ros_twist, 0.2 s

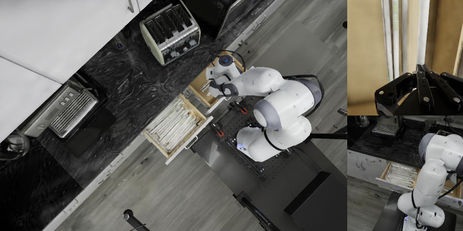R 372 -114 -83, -16 1 -99, -99 -1 15, 4. Camera 342 318 1239, 7 -6 -100, -70 -72 0

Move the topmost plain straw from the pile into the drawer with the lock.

twist: {linear: {x: -0.005, y: -0.006, z: -0.042}, angular: {x: 0.00, y: 0.00, z: 0.00}}
gripper: {position: 0.000}
